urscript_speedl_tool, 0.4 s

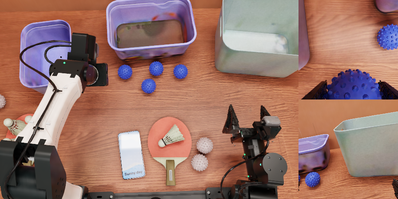R 285 710 231, -3 3 100, 99 16 2, 93. L -176 756 364, 0 91 41, 100 -1 3, 51. Camera 893, 0 94 35, 100 0 0

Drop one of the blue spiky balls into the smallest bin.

speedl(in_tool([0.000, 0.000, 0.000, 0.00, 0.00, 0.00]), a=5) # right
rq_move(2) # right
speedl(in_tool([0.066, -0.101, -0.050, 0.03, -0.03, -0.29]), a=5) # left
rq_move(131) # left
